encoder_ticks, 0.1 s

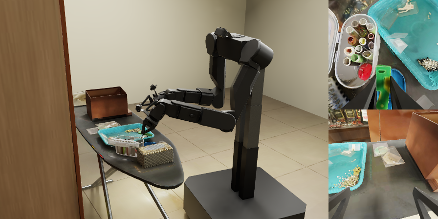R joints 3 5 -2 -104 -6 -1 32, 449 -239 107, 93 -2 -36, -3 -100 -2, 99. L joints 32 -8 -21 77 17 -13 -70, 559 93 99, 50 -24 -83, -52 -85 -6, 21. Camera 1033 1686 823, -32 -88 -34, -94 34 0
2085,2100,2023,863,1984,2038,2410,99,2410,1963,1809,2920,2243,1901,1248,21

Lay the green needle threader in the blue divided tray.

2085,2100,2023,863,1984,2038,2410,99,2356,1963,1812,2972,2228,1928,1247,17
